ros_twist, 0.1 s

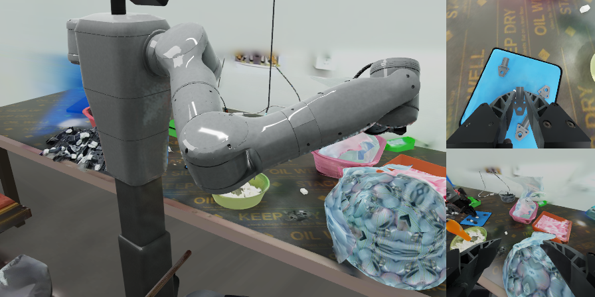R 255 -510 315, 73 39 -56, 48 -88 0, 79. L 399 50 48, 24 -30 -92, -77 -64 1, 15. Camera -570 -789 626, 69 60 -40, 65 -76 0

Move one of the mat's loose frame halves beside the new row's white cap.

right_twist: {linear: {x: 0.000, y: 0.000, z: 0.000}, angular: {x: 0.00, y: 0.00, z: 0.00}}
right_gripper: {position: 0.079}
left_twist: {linear: {x: -0.005, y: 0.097, z: -0.012}, angular: {x: 0.01, y: 0.01, z: -1.43}}
left_gripper: {position: 0.000}
